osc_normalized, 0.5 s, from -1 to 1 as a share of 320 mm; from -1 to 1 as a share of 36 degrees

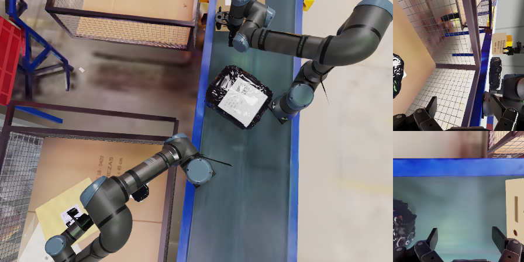R 475 -256 532, -1 0 -100, 74 -67 0, 88. L 157 789 417, 19 -90 -39, 8 -39 92, 87. Camera 14 310 1662, 14 -10 -99, -59 -81 0

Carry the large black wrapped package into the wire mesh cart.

[0.000, 0.000, 0.000, 0.000, 0.000, 0.000, -1.00, 0.137, -0.173, 0.201, 0.462, 0.004, -0.016, -0.99]
